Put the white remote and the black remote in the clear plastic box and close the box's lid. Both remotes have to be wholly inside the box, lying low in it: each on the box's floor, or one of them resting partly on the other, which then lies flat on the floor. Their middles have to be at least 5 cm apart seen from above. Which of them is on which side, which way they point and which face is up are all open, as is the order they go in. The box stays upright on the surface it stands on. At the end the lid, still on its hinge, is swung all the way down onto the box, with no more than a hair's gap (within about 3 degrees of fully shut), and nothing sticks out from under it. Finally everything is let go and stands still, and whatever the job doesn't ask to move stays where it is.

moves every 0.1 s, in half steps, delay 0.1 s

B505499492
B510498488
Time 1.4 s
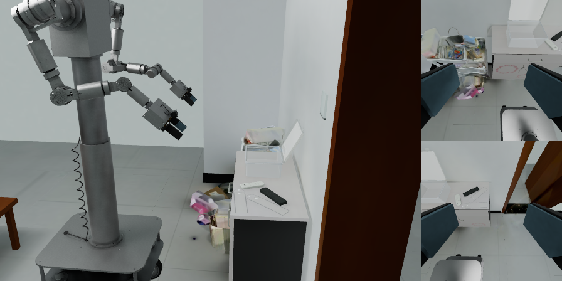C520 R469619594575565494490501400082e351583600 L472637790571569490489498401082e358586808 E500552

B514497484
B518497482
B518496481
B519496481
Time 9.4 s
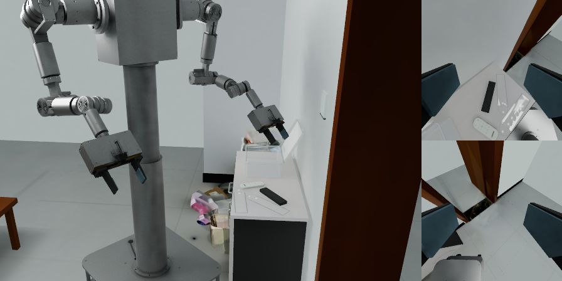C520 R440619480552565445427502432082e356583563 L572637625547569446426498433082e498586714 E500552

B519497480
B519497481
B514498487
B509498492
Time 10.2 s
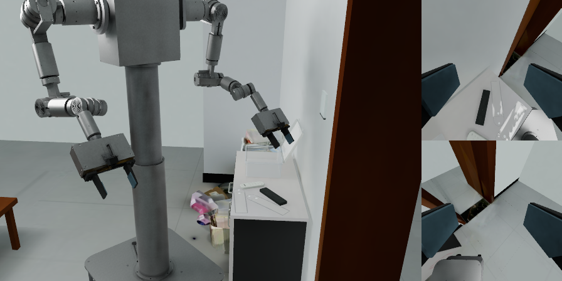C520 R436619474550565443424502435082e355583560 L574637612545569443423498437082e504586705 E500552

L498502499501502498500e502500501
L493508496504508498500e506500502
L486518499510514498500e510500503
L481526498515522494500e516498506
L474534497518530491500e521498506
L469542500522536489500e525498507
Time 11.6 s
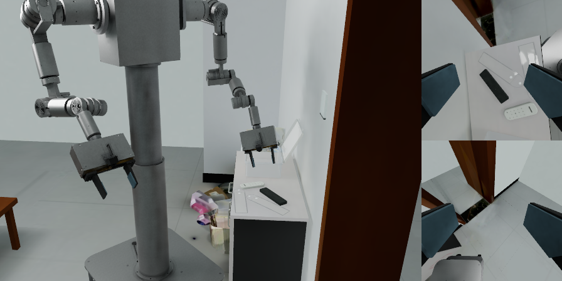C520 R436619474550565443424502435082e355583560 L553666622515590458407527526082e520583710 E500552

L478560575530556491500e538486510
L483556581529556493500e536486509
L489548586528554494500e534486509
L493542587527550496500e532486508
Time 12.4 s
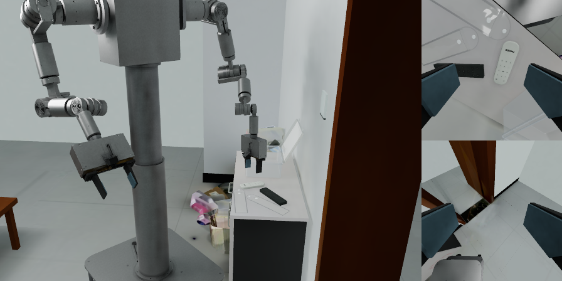C520 R436619474550565443424502435082e355583560 L547686656501600492456508589082e534577714 E500552

L507514555513524500500e516490505
L504508539510518500500e510494503
L504504521506510499500e507496501
L502502510e503498500
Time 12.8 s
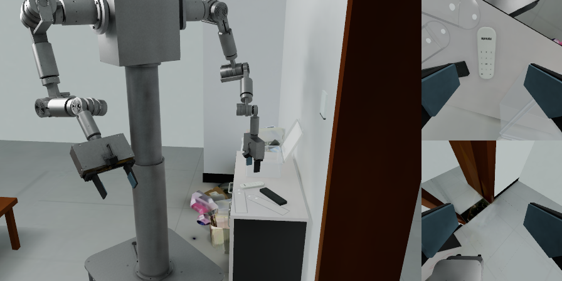C520 R436619474550565443424502435082e355583560 L548688666500600500470500596082e537576715 E500552

L502500504
hold
hold
hold
L500512497500500500483
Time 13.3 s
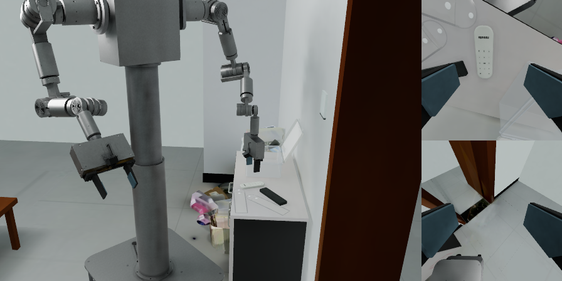C520 R436619474550565443424502435082e355583560 L548688667500600501472499596082e537575714 E500552

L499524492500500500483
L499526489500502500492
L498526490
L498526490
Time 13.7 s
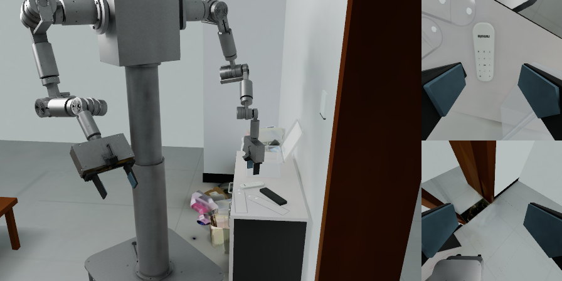C520 R436619474550565443424502435082e355583560 L548693666500600501472499596067e536577710 E500552

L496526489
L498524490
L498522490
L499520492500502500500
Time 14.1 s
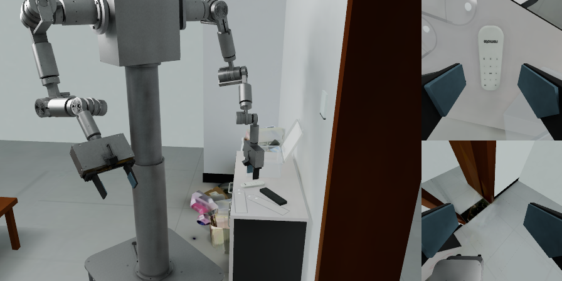C520 R436619474550565443424502435082e355583560 L548698664500600501472499596066e534579704 E500552

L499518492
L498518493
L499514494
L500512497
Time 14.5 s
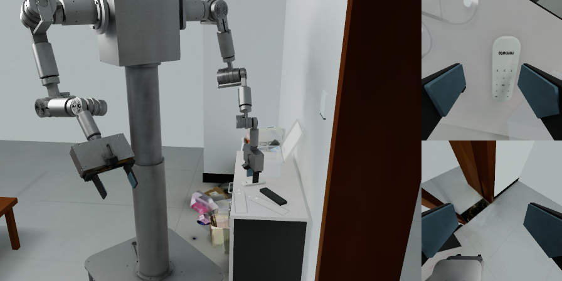C520 R436619474550565443424502435082e355583560 L548702663500600501473499596066e532579699 E500552

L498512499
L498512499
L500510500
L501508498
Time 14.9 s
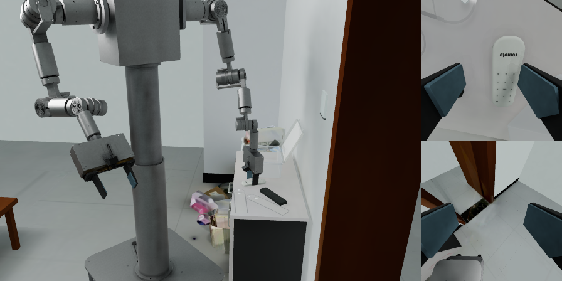C520 R436619474550565443424502435082e355583560 L547704663500600501473499596066e531580695 E500552

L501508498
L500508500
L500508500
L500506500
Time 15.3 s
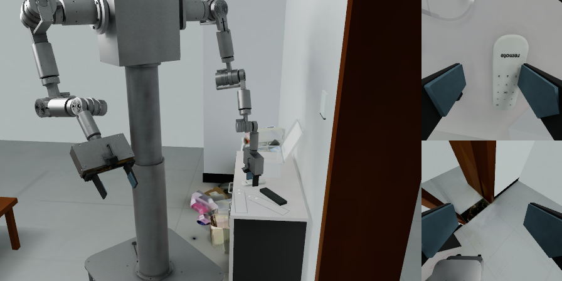C520 R436619474550565443424502435082e355583560 L548706663500600501473499596066e530580691 E500552

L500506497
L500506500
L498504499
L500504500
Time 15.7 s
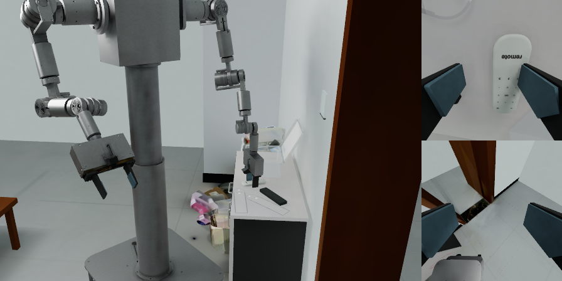C520 R436619474550565443424502435082e355583560 L547707663500600501473499596066e530580688 E500552

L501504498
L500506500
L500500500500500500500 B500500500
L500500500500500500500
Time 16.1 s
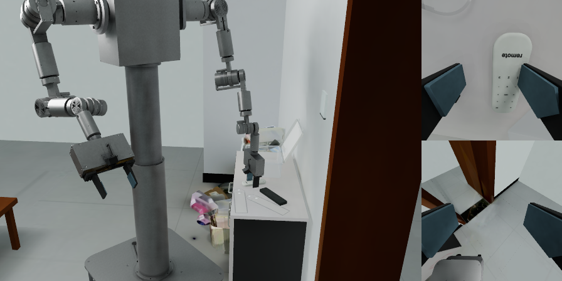C520 R435619474550565443424502435082e355583560 L548707663499600502471498596066e530579685 E500552

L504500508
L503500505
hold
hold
